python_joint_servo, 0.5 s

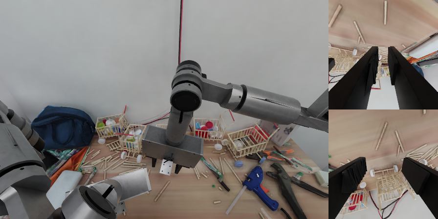R joints 51 79 9 -68 77 95 -87, 656 -11 111, 20 9 -98, 21 97 13, 66. L joints -56 80 4 -112 -80 114 36, 594 123 114, 49 19 -85, -34 94 1, 16. Base. Camera 398 1 524, 80 -1 -60, 0 -100 1
right.servo_j([0.886, 1.376, 0.149, -1.184, 1.338, 1.658, -1.514])
right.gripper.move(0.066)
left.servo_j([-0.985, 1.404, 0.074, -1.960, -1.388, 1.988, 0.628])
left.gripper.move(0.016)
base.move(0.000, 0.000, 0.000)

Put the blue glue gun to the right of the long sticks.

right.servo_j([0.896, 1.365, 0.152, -1.200, 1.344, 1.664, -1.509])
left.servo_j([-0.974, 1.395, 0.048, -1.969, -1.387, 2.013, 0.626])
